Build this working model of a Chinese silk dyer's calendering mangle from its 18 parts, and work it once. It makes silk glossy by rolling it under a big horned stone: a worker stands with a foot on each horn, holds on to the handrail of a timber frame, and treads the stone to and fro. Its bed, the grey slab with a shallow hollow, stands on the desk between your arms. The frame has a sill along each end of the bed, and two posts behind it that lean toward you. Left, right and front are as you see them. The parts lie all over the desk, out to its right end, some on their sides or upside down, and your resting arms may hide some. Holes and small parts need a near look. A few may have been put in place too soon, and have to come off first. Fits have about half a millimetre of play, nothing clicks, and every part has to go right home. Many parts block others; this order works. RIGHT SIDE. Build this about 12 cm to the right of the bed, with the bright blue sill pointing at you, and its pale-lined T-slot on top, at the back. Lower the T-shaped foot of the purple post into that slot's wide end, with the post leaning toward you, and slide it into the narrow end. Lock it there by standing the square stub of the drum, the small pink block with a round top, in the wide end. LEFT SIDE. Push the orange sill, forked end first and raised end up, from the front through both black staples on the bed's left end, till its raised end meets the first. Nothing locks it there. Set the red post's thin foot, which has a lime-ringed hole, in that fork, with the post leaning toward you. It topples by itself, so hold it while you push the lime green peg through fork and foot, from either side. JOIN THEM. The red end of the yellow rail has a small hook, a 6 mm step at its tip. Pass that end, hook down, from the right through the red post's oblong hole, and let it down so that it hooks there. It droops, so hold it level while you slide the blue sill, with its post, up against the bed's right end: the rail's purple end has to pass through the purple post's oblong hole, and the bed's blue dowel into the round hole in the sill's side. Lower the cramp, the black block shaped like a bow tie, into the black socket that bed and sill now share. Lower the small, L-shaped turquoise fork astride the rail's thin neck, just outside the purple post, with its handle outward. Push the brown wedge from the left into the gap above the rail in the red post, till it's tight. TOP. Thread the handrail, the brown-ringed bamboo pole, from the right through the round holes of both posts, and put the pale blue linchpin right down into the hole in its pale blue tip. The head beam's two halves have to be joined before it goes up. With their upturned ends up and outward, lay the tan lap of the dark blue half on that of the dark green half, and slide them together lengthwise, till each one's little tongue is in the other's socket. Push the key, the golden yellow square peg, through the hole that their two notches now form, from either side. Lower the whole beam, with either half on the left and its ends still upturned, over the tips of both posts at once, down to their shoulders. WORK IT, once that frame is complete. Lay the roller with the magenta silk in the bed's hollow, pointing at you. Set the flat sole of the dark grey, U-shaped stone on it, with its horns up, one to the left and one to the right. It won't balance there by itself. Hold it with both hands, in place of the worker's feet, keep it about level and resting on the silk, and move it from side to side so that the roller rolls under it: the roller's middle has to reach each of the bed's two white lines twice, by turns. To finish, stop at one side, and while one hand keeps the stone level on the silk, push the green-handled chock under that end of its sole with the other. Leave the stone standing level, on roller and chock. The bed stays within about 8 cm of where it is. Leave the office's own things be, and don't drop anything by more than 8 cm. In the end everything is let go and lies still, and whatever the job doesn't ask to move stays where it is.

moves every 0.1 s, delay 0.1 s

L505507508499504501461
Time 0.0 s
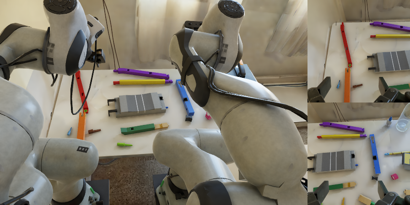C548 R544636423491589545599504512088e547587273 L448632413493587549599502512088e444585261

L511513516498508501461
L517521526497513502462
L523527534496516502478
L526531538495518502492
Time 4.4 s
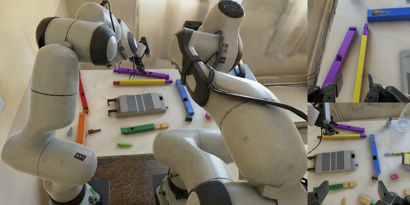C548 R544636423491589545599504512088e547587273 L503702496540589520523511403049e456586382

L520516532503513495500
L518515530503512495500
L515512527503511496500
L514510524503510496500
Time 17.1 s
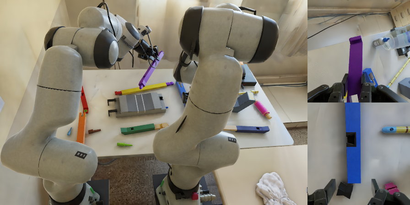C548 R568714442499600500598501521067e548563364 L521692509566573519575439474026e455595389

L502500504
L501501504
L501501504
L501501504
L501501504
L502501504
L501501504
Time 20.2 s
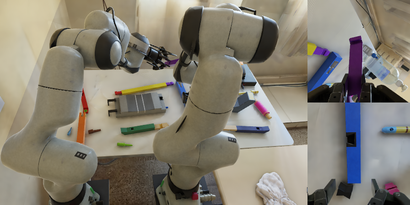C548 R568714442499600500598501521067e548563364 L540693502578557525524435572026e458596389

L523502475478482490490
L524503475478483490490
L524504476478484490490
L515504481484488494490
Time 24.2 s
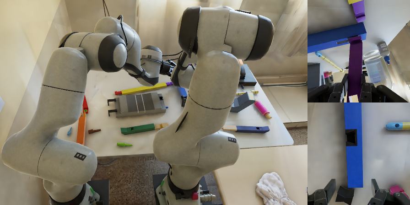C548 R567721441500600500598500519067e548565369 L558699491583548530481475595026e463598389

R503516504
R504514504
R504513505
R504513505
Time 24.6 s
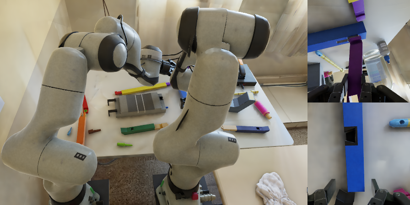C548 R567725440500600500598500518067e548567372 L558699491583548529481475595026e463598389

R504513505
R504511506
R504509506
R504507506
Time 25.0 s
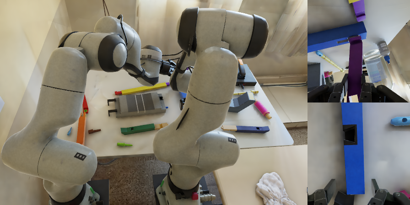C548 R567727440500600500598500518067e548568374 L558699491583548529481475595026e463598389

R503505506
R503505506
R503504505
R502504503
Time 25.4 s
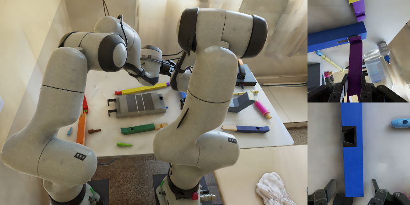C548 R567727441500600500598500520067e548568375 L558699491583548529481475595026e463598389

R501503501
hold
hold
R499498500
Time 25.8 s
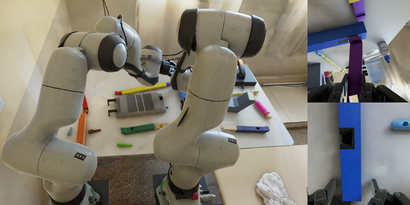C548 R568729441499600500598501521067e549569377 L558699491583548529481475595026e463598389

R500498499
R500498499
R500498499
R500498499
R500498499
R500498499
R500498499
R500498499
R500498499
R500498499
R500498499
R500498499
R500498499
R500498499
R499498499500501500460
R499498499500500500460
R499498499500500500460
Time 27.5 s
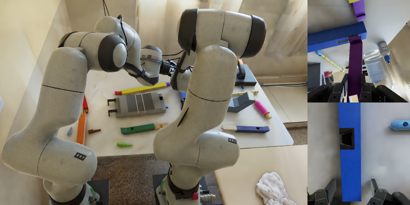C548 R568729442499600500598501521058e549569377 L558699491583548529481475595026e463598389

R499499499500500500460
R499499498500500500466
R499499498500500500469
R499499498500500500469
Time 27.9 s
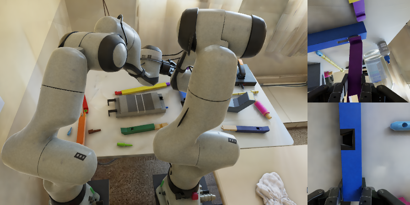C548 R568728442499600500598501521031e549569377 L558699491583548529481475595026e463598389

R499499499500500500469
R500499499
R500500500
hold
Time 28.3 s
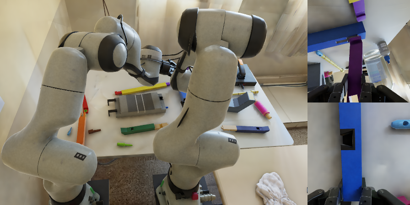C548 R568728441499600500598501521031e548569377 L558699491583548529481475595026e463598389

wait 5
L503499500501501496490
L506498499502502493490
L507498499503503490490
L505501500504503491490
L501504501503502493490
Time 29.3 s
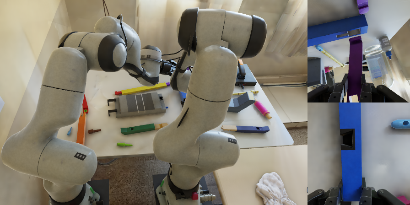C548 R568728441499600500598501521031e548569376 L560697490586543528481476595026e462598389

L499505502502501496490
L500504503502501498490
L501502503502501498490
L501502503503501498490
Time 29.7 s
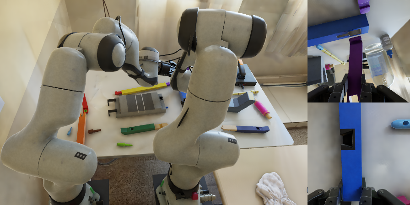C548 R568728441499600500598501521031e548569376 L560698489587540527481476595026e461599390

L500503503
L499503503
L500502503
L501501502
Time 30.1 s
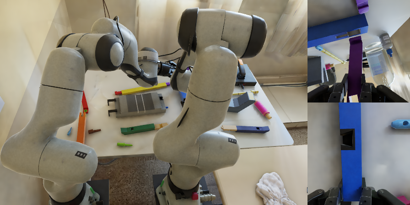C548 R568728441499600500598501521031e548569376 L560698490588538527481475595026e460600391

L502499501
hold
hold
hold
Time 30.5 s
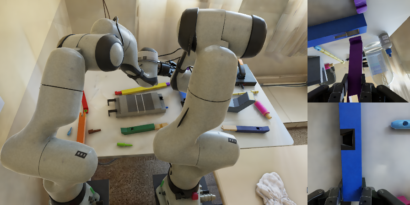C548 R568728441499600500598501521031e548569376 L560698490589537528481474595026e460601392

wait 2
L500503499
L500505499
L500507499
L500508499
L500507499
L500505500
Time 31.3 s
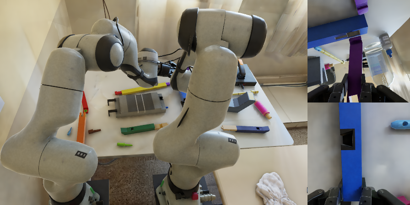C548 R568728441499600500598501521031e548569376 L560699490589537528481475595026e460601392

L500503501
L500502501
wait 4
L500502501
L500503500
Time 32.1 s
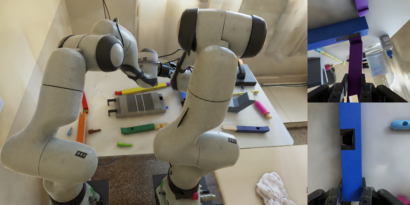C548 R568728441499600500598501521031e548569376 L560700490589537528481474595026e460602392

L500504500
L500505500
L500507500
L499510500
